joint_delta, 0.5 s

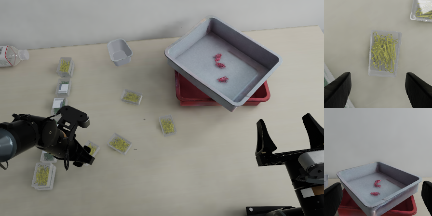R joints 2 1 1 2 2 -2, 189 -295 259, 100 3 3, 3 -100 0, 100. L joints -14 93 -39 -2 34 14, 246 210 62, 11 -7 -99, -53 -85 0, 65. Camera -3 -4 721, 49 -6 -87, -11 -99 1

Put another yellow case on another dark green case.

L475521470496496509501
